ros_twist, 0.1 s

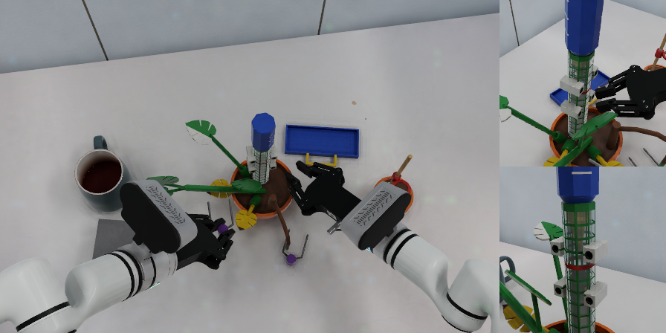R 440 -91 79, 74 57 -37, 61 -79 0, 20. L 344 35 138, 39 -58 -71, -81 -59 4, 15. Camera 102 23 1030, 35 -4 -94, -11 -99 0

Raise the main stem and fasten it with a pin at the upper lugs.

right_twist: {linear: {x: 0.000, y: 0.000, z: 0.000}, angular: {x: 0.00, y: 0.00, z: 0.00}}
right_gripper: {position: 0.021}
left_twist: {linear: {x: 0.014, y: 0.036, z: -0.007}, angular: {x: -0.02, y: -0.15, z: 0.09}}
left_gripper: {position: 0.000}
